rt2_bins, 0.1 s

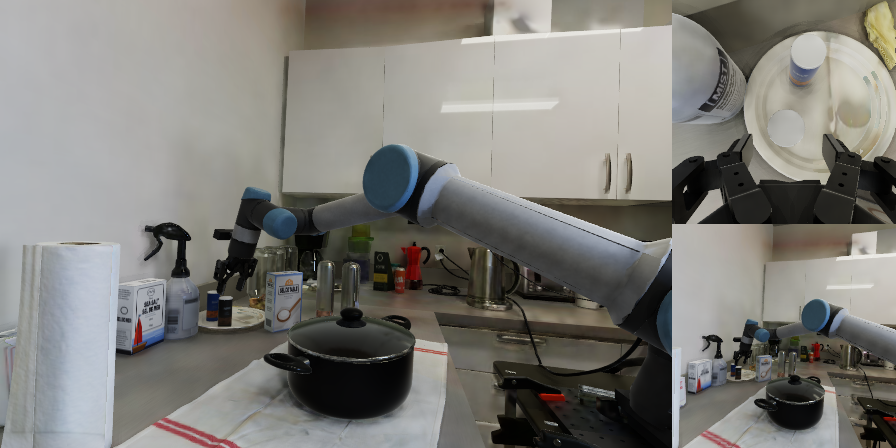R 894 -343 122, 30 -10 -95, -31 -95 0, 62. Camera 401 528 320, 21 -98 0, -98 -21 4

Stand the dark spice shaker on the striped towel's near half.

0 129 128 126 128 128 128 69
